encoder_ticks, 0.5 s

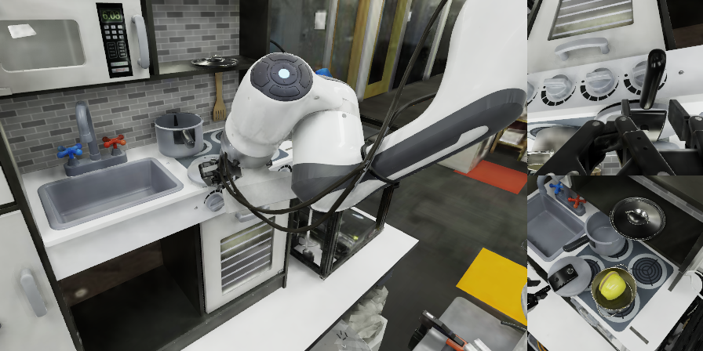R joints -24 -10 46 -135 -40 153 71, 567 193 31, 61 -19 -77, 29 96 -1, 41. Camera 87 522 377, 65 -58 -49, -65 -76 4
1775,1934,2576,514,1593,3789,2861,41

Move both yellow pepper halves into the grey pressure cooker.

1848,1947,2432,605,1843,3711,2485,70
